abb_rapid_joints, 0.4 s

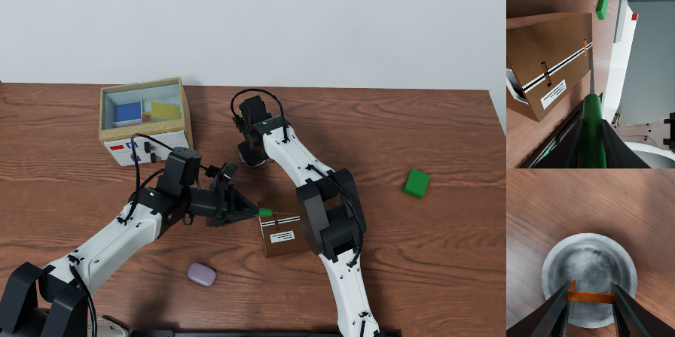R joints 25 137 111 -44 0 -7, 496 -27 43, 32 14 -94, 51 -86 4, 37. L joints -24 89 53 -13 59 -50, 270 -23 185, -2 -91 -41, 6 -41 91, 16. Camera 18 -35 879, 46 1 -89, 2 -100 -1
T_ROB_R: MoveAbsJ [25.1,136.9,111.4,-44.1,0.1,-6.6], vmax, fine, tool0;
T_ROB_R: g_MoveTo 37.1;
T_ROB_L: MoveAbsJ [-24.3,88.8,53.0,-12.8,58.8,-50.2], vmax, fine, tool0;
T_ROB_L: g_MoveTo 15.7;

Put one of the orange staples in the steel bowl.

T_ROB_R: MoveAbsJ [25.1,136.6,111.1,-43.6,-0.1,-6.5], vmax, fine, tool0;
T_ROB_R: g_MoveTo 50.4;
T_ROB_L: MoveAbsJ [-24.3,89.1,53.2,-12.6,58.7,-50.3], vmax, fine, tool0;
T_ROB_L: g_MoveTo 0.0;
